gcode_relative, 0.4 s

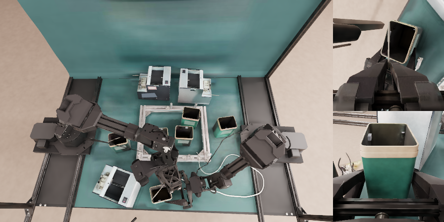R -254 2 70, -24 97 -10, 97 24 0, 63. L -234 10 207, -46 7 -89, 79 50 -37, 2. Camera -315 4 979, 45 1 -89, 4 -100 1

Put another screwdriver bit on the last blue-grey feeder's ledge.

T1 G91 G1 X0.4 Y-0.9 Z0.7 A0.0 B0.0 C0.0 S69.8
T2 G91 G1 X-2.2 Y54.6 Z16.1 A4.3 B-5.9 C14.1 S0.0
